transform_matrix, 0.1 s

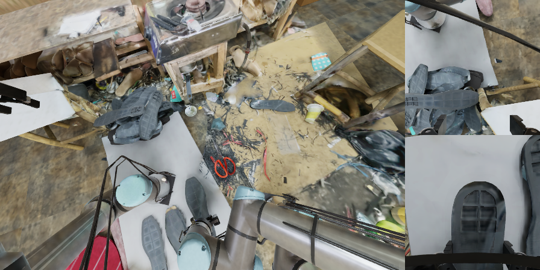R -85 29 127, 0 2 -100, -54 84 2, 69. L 190 608 504, 16 6 -98, -34 94 0, 88. Camera 73 -4 802, 33 15 -93, 18 -98 -9
right matrix: -0.845 -0.535 -0.004 -0.085 -0.535 0.845 0.016 0.029 -0.006 0.015 -1.000 0.127; gripper: 0.069
left matrix: -0.924 -0.344 0.165 0.190 -0.340 0.939 0.057 0.608 -0.174 -0.004 -0.985 0.504; gripper: 0.088

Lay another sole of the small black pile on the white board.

right matrix: -0.770 -0.638 -0.002 -0.149 -0.638 0.770 -0.003 -0.005 0.003 -0.001 -1.000 0.080; gripper: 0.028
left matrix: -0.923 -0.346 0.167 0.190 -0.341 0.938 0.057 0.608 -0.176 -0.004 -0.984 0.504
